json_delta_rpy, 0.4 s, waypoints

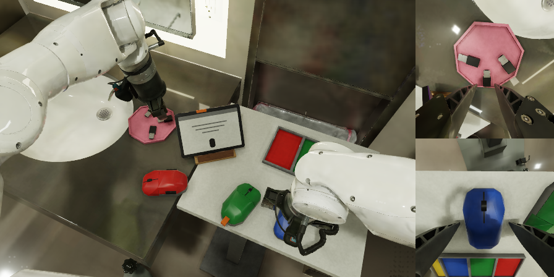R 361 -212 27, 20 -6 -98, 26 96 0, 83. L 603 142 46, 9 -19 -98, 91 42 0, 37. Camera 85 -56 705, 56 8 -83, 15 -99 0

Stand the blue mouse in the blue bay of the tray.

{"right": {"position": {"x": 1.7, "y": -0.6, "z": -5.9}, "rotation": {"roll": 0.1, "pitch": 0.0, "yaw": -0.1}, "grip": 0.93}, "left": {"position": {"x": 0.0, "y": 0.1, "z": 0.0}, "rotation": {"roll": 0.0, "pitch": 0.0, "yaw": -0.1}, "grip": 0.42}}
